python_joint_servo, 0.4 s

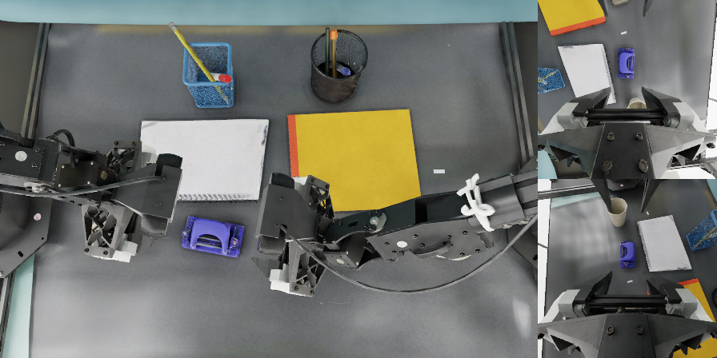R joints 12 9 28 -55 18 69, -46 18 112, 11 70 -71, 99 -16 0, 65. L joints -3 -19 46 -3 43 8, -22 167 128, -5 -34 -94, -99 16 0, 64. Camera -160 -8 785, 28 3 -96, 1 -100 -2
right.servo_j([0.211, 0.152, 0.482, -0.962, 0.314, 1.203])
right.gripper.move(0.065)
left.servo_j([-0.048, -0.332, 0.798, -0.051, 0.750, 0.140])
left.gripper.move(0.064)

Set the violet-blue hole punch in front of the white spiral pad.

finish()
